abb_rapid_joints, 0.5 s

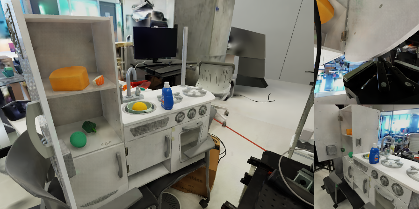R joints 9 39 39 -58 -32 139 13, 746 476 686, 64 42 -65, -54 84 2, 0. Camera 273 515 606, 63 -67 -40, -73 -69 0
MoveAbsJ [9.3,38.9,38.6,-58.3,-31.7,138.5,13.3], vmax, fine, tool0;
g_MoveTo 0.0;

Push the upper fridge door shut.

MoveAbsJ [3.6,30.5,37.8,-70.5,-31.5,138.3,19.0], vmax, fine, tool0;
